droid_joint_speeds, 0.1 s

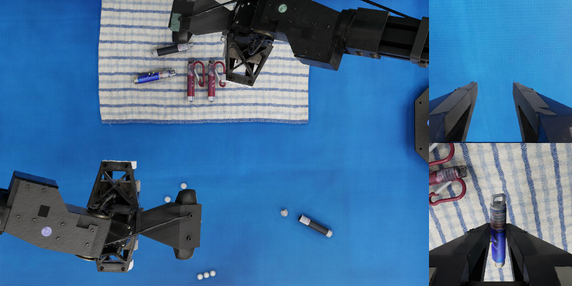R joints -18 16 14 0 52 -6, 140 -65 60, 5 12 -99, 97 -23 2, 11. L joints -19 7 18 0 65 -16, -119 119 102, 1 0 -100, -100 5 -1, 29. Camera -20 -14 860, 0 -1 -100, -2 -100 1

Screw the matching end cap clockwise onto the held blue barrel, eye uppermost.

[-0.01, 0.24, -0.23, 0.03, 0.34, -0.08, 1.00, 0.02, 0.01, -0.01, -0.02, 0.02, -0.63, 0.51]
